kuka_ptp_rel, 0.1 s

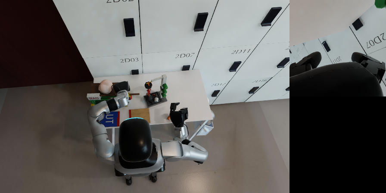R joints 4 -54 49 -7 -83 72 -32, 275 -259 129, 76 -53 -39, 65 57 50, 57, tips -18 50 129, -20 117 126, -50 44 58. L joints -86 33 -79 4 -46 74 24, 377 50 161, 2 -25 -97, 100 -1 2, 42, tips 11 57 124, 13 108 131, 46 41 54. Camera -126 -34 1085, 46 -1 -89, -7 -100 -2

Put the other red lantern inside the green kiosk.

R: GRIP(62.6)
L: PTP_REL {A1 0.44, A2 -0.36, A3 -0.11, A4 0.44, A5 0.22, A6 -0.33, A7 0.24}
L: GRIP(40.7)
